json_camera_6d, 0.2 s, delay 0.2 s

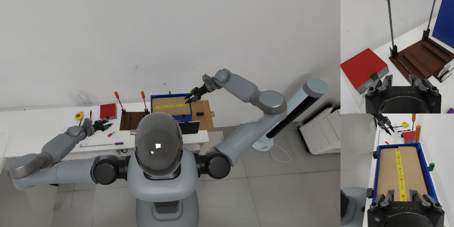R 106 -88 1226, -68 40 61, -1 -84 54, 34. L -449 67 1351, 40 -20 89, 83 50 -26, 39. Camera 1323, 0 -50 -87
{"right": {"position": [0.106, -0.088, 1.226], "rotation": [-0.729, -0.359, -0.583, -0.014, -0.843, 0.537], "gripper": 0.034}, "left": {"position": [-0.449, 0.067, 1.351], "rotation": [0.394, -0.843, -0.366, 0.828, 0.499, -0.258], "gripper": 0.039}}

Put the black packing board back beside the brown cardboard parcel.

{"right": {"position": [0.151, -0.071, 1.224], "rotation": [-0.735, -0.365, -0.572, -0.018, -0.832, 0.554], "gripper": 0.034}, "left": {"position": [-0.466, 0.115, 1.365], "rotation": [0.465, -0.820, -0.334, 0.765, 0.562, -0.314], "gripper": 0.039}}
